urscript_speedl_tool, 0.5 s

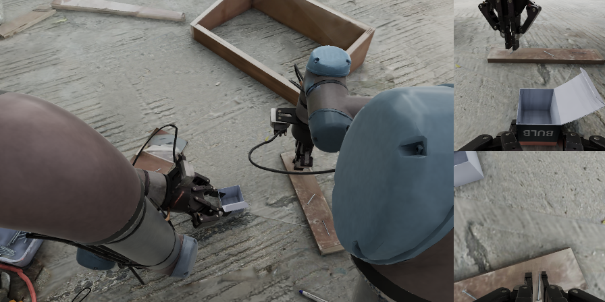R 179 719 532, -2 100 -1, 8 1 100, 12. L -9 741 430, 77 61 19, 24 0 -97, 47. Camera 759, 0 78 62, 100 0 0

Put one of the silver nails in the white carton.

speedl(in_tool([0.000, -0.002, 0.000, 0.01, 0.01, 0.00]), a=5) # right
rq_move(219) # right
speedl(in_tool([0.000, 0.000, 0.000, 0.00, 0.00, 0.00]), a=5) # left
rq_move(118) # left
